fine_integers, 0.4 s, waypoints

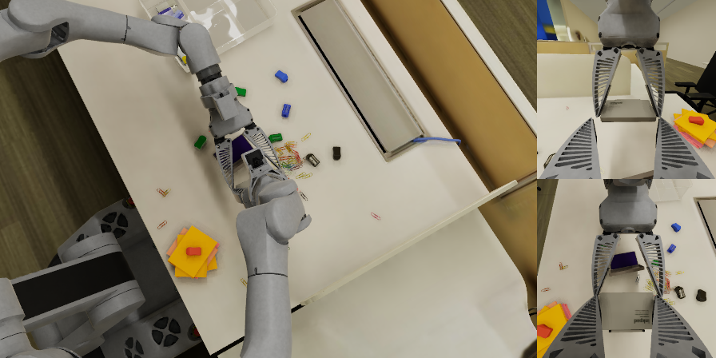R 482 -35 132, 3 38 -93, 100 -6 1, 96. L 487 -13 116, -5 -93 -37, -100 6 0, 110. Camera 364 -300 1330, 12 21 -97, 88 -48 0
48221,-3515,13244,-20787,-19536,-4132,9573,48746,-1348,11574,14316,-15225,9729,10957

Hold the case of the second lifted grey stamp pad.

48225,-3515,13251,-20794,-19529,-4151,8545,48377,-1875,11066,14321,-15237,9627,11008
